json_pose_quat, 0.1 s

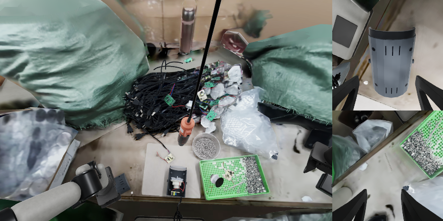R 381 -419 233, -28 1 -96, 60 78 -17, 43. L 336 228 63, -1 0 -100, 87 49 -1, 72. Camera 296 8 788, 46 3 -89, 3 -100 -2
{"right": {"position": [0.381, -0.419, 0.233], "rotation": [0.134, -0.329, -0.934, 0.042], "gripper": 0.043}, "left": {"position": [0.336, 0.228, 0.063], "rotation": [0.004, -0.503, -0.864, 0.001], "gripper": 0.072}}

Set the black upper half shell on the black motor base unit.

{"right": {"gripper": 0.044}, "left": {"position": [0.340, 0.230, 0.066], "rotation": [0.005, -0.505, -0.863, 0.000], "gripper": 0.073}}
